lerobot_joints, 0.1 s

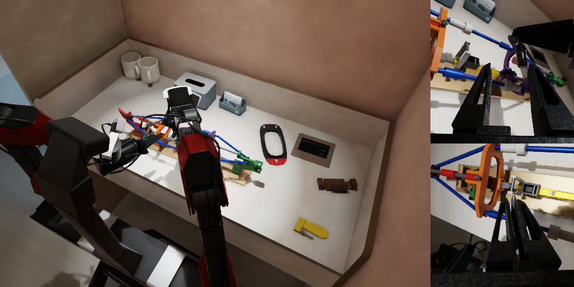R joints 45 117 -104 34 4 36, 332 30 181, 46 54 -71, 31 -84 -44, 4. L joints -69 95 -32 -45 51 -55, 259 64 175, 97 -20 -13, -8 -79 61, 32. Camera -192 -428 854, 57 35 -74, 52 -85 0
{"right_j1.pos": 45.5, "right_j2.pos": 117.0, "right_j3.pos": -104.2, "right_j4.pos": 33.7, "right_j5.pos": 3.8, "right_j6.pos": 36.4, "right_grip.pos": 4, "left_j1.pos": -68.9, "left_j2.pos": 94.7, "left_j3.pos": -32.2, "left_j4.pos": -45.0, "left_j5.pos": 50.7, "left_j6.pos": -55.3, "left_grip.pos": 32}

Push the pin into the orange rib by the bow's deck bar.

{"right_j1.pos": 45.5, "right_j2.pos": 117.1, "right_j3.pos": -104.2, "right_j4.pos": 33.6, "right_j5.pos": 3.8, "right_j6.pos": 36.5, "right_grip.pos": 0, "left_j1.pos": -71.8, "left_j2.pos": 98.7, "left_j3.pos": -34.1, "left_j4.pos": -48.2, "left_j5.pos": 54.5, "left_j6.pos": -59.0, "left_grip.pos": 32}
